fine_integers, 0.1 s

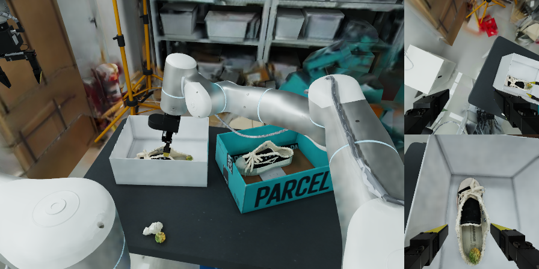R 817 292 125, -4 20 -98, 98 19 0, 75. L 714 721 425, 1 -3 -100, 46 -89 3, 84. Camera 64 5 830, 77 15 -63, 19 -98 0
81688,29215,12461,-18912,-22968,-1914,7518,71362,72123,42456,30264,7307,90,8440

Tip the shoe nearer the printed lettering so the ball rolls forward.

81927,31606,13097,-19045,-23986,-928,8438,71351,72126,42452,30270,7302,89,8440
